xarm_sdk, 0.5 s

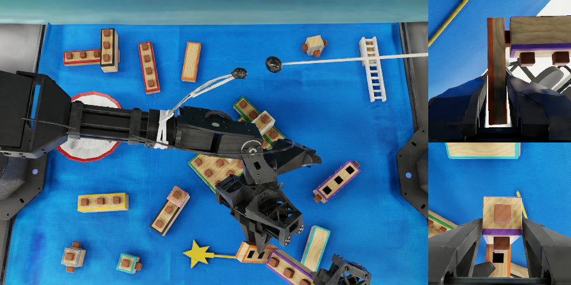R -213 -148 147, 35 6 -93, -87 38 -30, 31. L -140 -67 125, -63 -15 -77, -51 -67 54, 15. Camera -174 -5 791, 30 2 -95, 2 -100 -2
right.set_servo_cartesian([-212.7, -148.3, 147.0, -162.0, 10.7, -110.3])
right.set_gripper_position(379)
left.set_servo_cartesian([-140.2, -66.8, 124.7, 144.7, 20.3, -50.8])
left.set_gripper_position(183)

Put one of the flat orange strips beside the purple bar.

right.set_servo_cartesian([-203.7, -139.9, 148.0, -161.3, 12.5, -110.4])
right.set_gripper_position(0)
left.set_servo_cartesian([-151.6, -70.5, 133.2, 142.2, 21.0, -51.8])
left.set_gripper_position(0)
